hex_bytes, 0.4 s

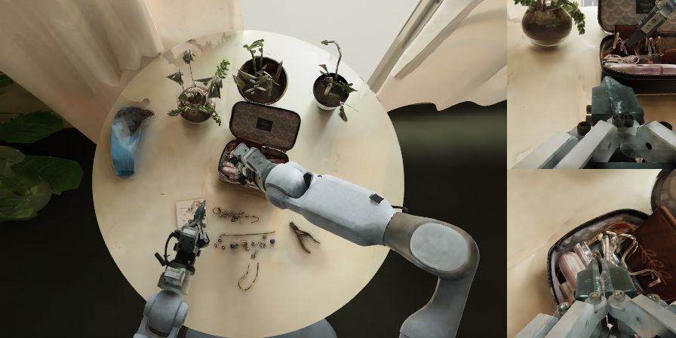R -50 1282 282, -42 84 35, 65 0 76, 5. L -131 1255 169, 26 27 93, 96 1 -27, 0. Camera 1353, 0 98 20, 100 0 0

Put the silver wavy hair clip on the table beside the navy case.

8188C25857FC80479AFFF800800800800800800FFF
